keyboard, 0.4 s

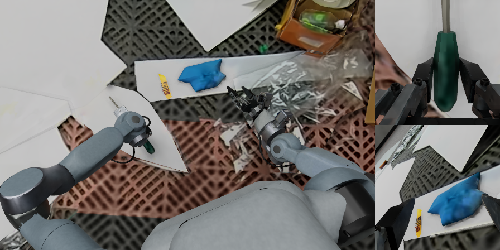R 178 1165 349, -48 37 80, 77 61 18, 79. L -174 1281 172, 0 100 0, 81 0 59, 29. Camera 1333, 0 98 18, 100 0 0

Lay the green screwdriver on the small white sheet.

L> d1 f14 w2 x29
